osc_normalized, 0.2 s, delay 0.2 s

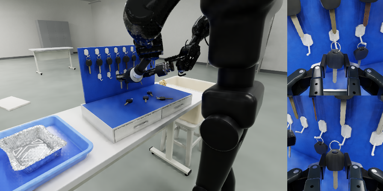R 467 -29 183, 87 38 -31, 40 -92 -2, 33. L 482 98 187, 93 -19 -30, -23 -97 -10, 33. Camera -186 624 410, 64 -67 -36, -72 -69 0

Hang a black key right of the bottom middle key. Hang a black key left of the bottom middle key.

[0.000, 0.002, 0.001, 0.000, 0.000, 0.000, 0.58, 0.000, 0.002, 0.001, 0.000, 0.000, 0.000, 0.57]
